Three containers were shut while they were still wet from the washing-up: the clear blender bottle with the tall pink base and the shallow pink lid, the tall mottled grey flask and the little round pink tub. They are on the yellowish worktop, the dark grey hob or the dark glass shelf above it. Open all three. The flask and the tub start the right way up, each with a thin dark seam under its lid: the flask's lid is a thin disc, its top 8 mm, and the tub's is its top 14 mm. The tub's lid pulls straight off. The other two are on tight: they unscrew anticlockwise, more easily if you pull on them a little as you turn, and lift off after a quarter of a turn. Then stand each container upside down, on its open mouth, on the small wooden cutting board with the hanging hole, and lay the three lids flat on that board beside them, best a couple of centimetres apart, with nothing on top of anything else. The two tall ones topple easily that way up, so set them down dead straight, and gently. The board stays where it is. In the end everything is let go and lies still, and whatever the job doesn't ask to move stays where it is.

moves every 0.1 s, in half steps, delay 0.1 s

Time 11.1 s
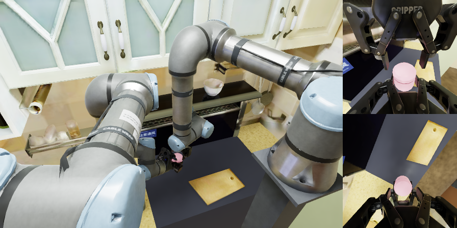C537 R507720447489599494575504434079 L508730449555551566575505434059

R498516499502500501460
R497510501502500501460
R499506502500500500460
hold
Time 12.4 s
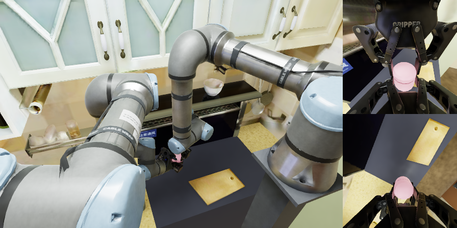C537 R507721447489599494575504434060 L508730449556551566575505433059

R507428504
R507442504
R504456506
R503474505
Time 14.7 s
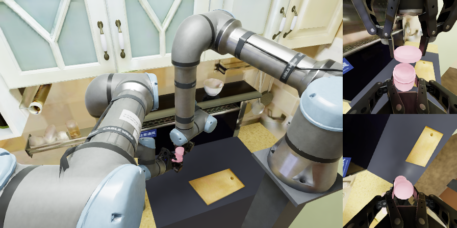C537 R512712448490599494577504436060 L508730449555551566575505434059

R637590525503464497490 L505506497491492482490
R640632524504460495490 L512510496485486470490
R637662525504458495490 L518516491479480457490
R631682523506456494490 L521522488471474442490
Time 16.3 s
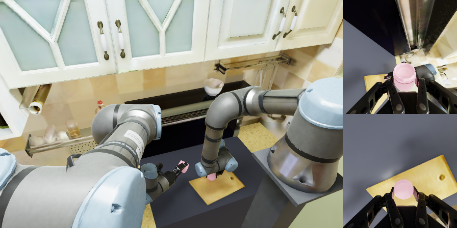C537 R565789459499600500600500493060 L519740444567515573524403499059

R508538494 L511522474446482391490
R506522496500500500514 L508520471445486389490
R504514495500500500514 L504518470445488389490
R504508495500500500514 L499514466445492387490
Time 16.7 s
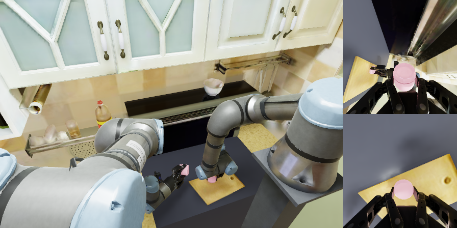C537 R566793459500600500600500494060 L520742442566504575484403519059

R502506494500500500514 L495512465446494385490
R502484494500500500513 L491510463448498385490
R501464496 L487508462448500385490
R492428491499492502500 L487506464453502394490
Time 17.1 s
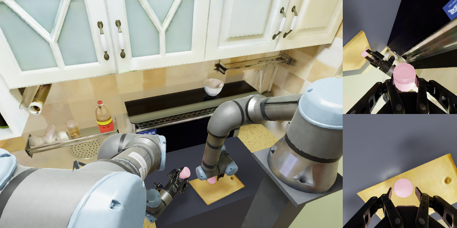C537 R566793458500600499600500494073 L519743438561489578437433539059

R480398491501486504500 L486504466457502401490
R453370471499466508507 L487504470465502416490
R426348456500448513507 L488504473470502431490
R402332440501432517507 L492504480479502451490
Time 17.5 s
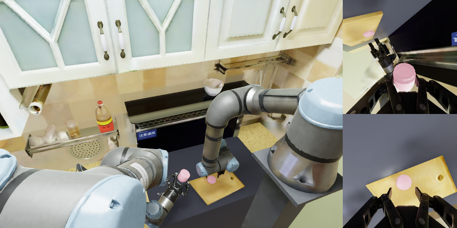C537 R563780456498600499600502502073 L518743434555479581418469548059

R387320428501420522507 L494504485487502470490
R383312423502412524500 L497504491493502483490
R381304420504406527500 L498504493496500492490
R377308419506402527500 L499502496
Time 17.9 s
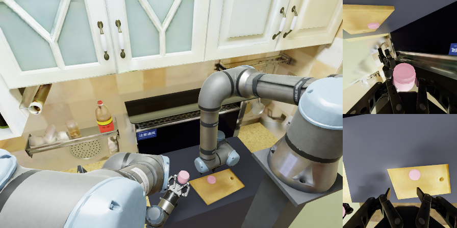C537 R552761449491600498595510530080 L517743433553477582415482550059

R372314417508398526500 L499502496
R360348415509402524500 L499502496
R351382416510408520500 L499502496
R360420426509424516500
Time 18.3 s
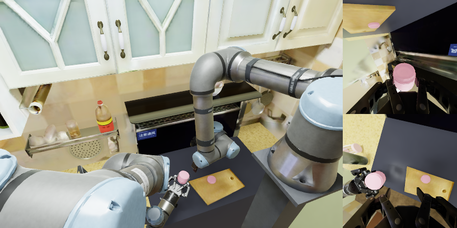C537 R536740440481598495573518566080 L517743433553477582415483550059

R372450434511438512500
R410472453508458509500
R441486470504474506500
R468492483503486503500
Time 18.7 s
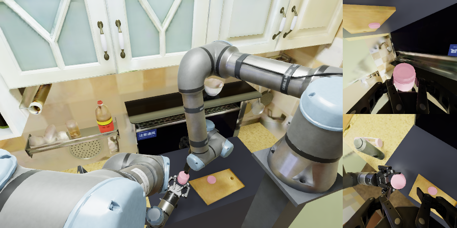C537 R521732432478597493552518584080 L517744432553477582415483550059

R482496492502492501500
R491498495
R494500498
hold
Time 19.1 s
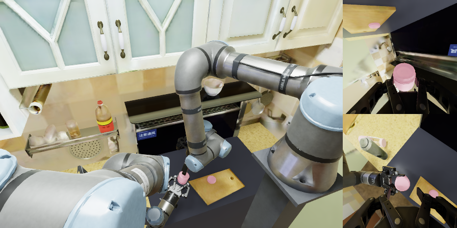C537 R519732431477597492548518586080 L517744432553477582415483550059

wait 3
R494520498
R491540497
R485564493
R484582490
R484580490
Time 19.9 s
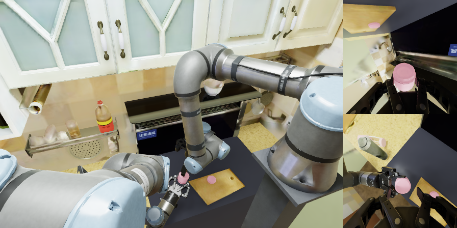C537 R517735431477597493547517587080 L517744432553477582415483550059

R488572492
R492552493
R496534492
R500520494499500502460
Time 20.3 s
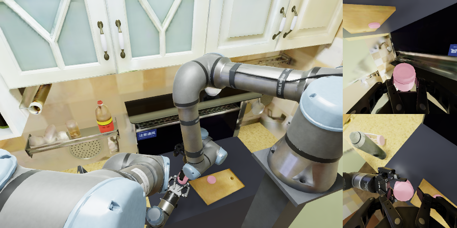C537 R515744430477597493547517587080 L517744432553477582415483550059

R502512494499500502460
R501508496499502502460
R501504498
R503504499498502499460
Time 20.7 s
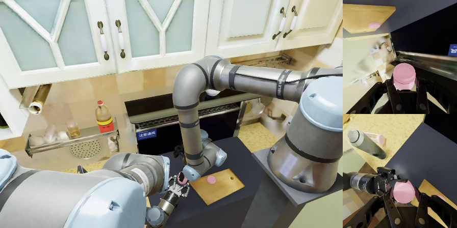C537 R515745430477597493547517587064 L517744432553477582415483550059

R503502497498500499460
R503502497498500499460
R503502497498500499460
R503502497
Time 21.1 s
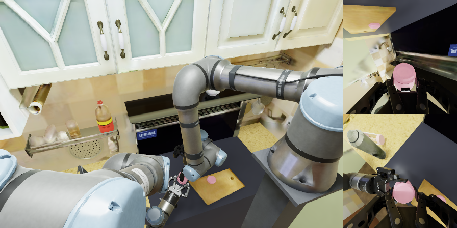C537 R515745430477597493547518586061 L517744432553477582415483550059

hold
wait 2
L500500500501500498528
L500500500501500498528
L500500500500500500528
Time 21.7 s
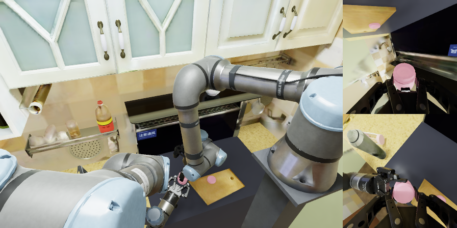C537 R515745429477597492547518587061 L517744432553477582415483550059

L500500500500500500528
L492504487500500500526
L484510473500500500509
L470516456
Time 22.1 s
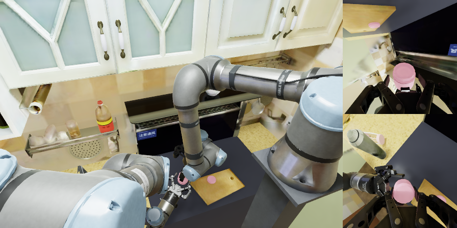C537 R515745429477597492547518586061 L517743432553476582415483550087

L459522440
R517508506501504498490 L443532418501496511500
R532514511501506498490 L432540401501492522500
R559528518500512494490 L426548407508484551500
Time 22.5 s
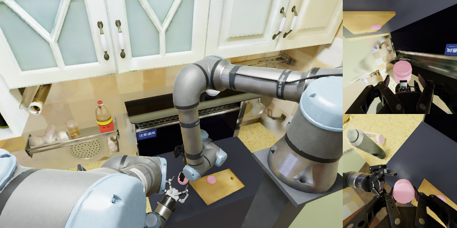C537 R515746430477597492547518586061 L513745426552476582415482549087

R582538525501516492490 L425552416512476576500
R613554529500522487490 L426554431517468599500
R637566531501528485490 L425552445521466615500
R660578533501532484490 L425552452522464623500
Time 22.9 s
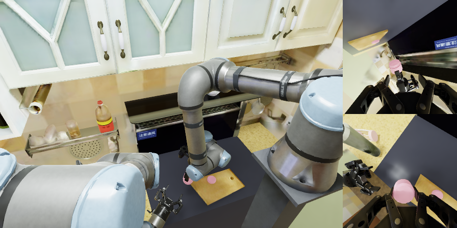C537 R525750432480598494553516583061 L504751416550486586419456540087

R676586534500536481490 L423552453520464629500
R687590533501540479490 L420550454519466633500
R693592533501540479490 L418550456518468635500
R697594535501542479490 L416548455517470637500
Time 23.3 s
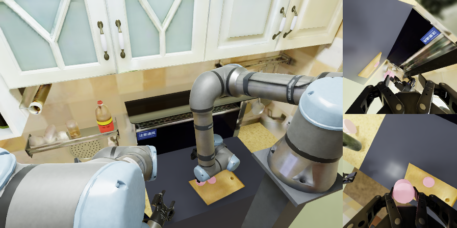C537 R545760436486599496566512575061 L494757410539501592449417523087

R698594533503542480490 L414546454515472638500
R686596531503540480490 L414544454515472638500
R674598527502536482490 L412542454512474639500
R635600520503528486490 L410542453510474639500
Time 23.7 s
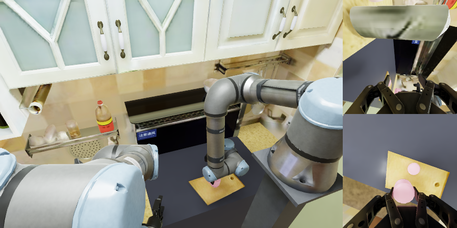C537 R571773441495600499579504561061 L483762405520512597507401511087

R597602514501520490490 L410542449508474640500
R561586508500512494490 L409540450506474639500
R534570505501506496490 L408536452506474639500
R518546502 L411532451504474639500
